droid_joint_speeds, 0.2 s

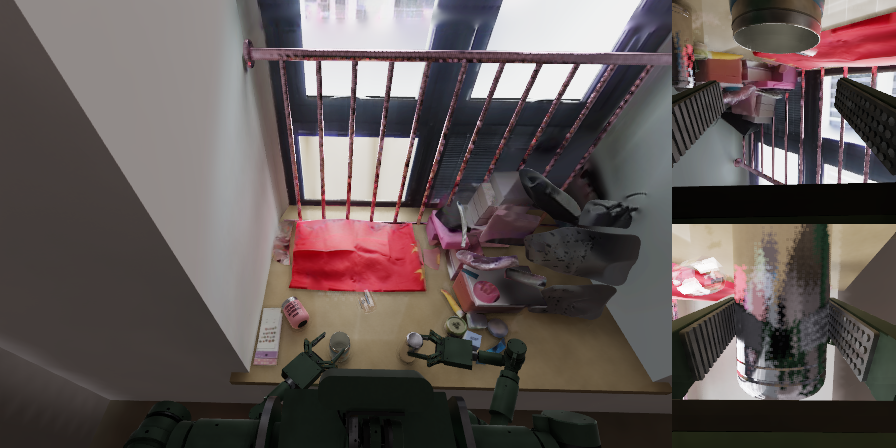R joints 116 -100 127 72 52 -105 -94, 393 -234 107, 25 93 -26, -96 26 1, 63. L joints -61 -76 147 -114 69 21 123, 373 62 168, 73 -62 -28, 64 77 -3, 83. Camera -74 51 1304, 67 1 -74, 2 -100 0

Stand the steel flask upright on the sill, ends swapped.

[0.00, 0.01, 0.00, -0.06, 0.00, 0.03, -0.05, 0.74, 0.00, 0.00, 0.00, 0.00, 0.00, 0.00, 0.00, 0.00]
